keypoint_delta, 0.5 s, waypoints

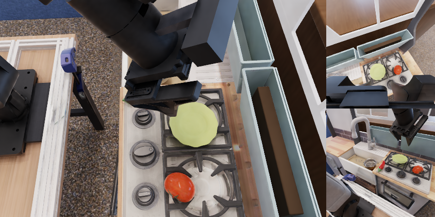R 17 335 195, 62 77 -15, -29 5 -95, 60. Camera 506, 0 89 45, 100 0 0

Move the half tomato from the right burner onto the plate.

R535585423458534446407525484
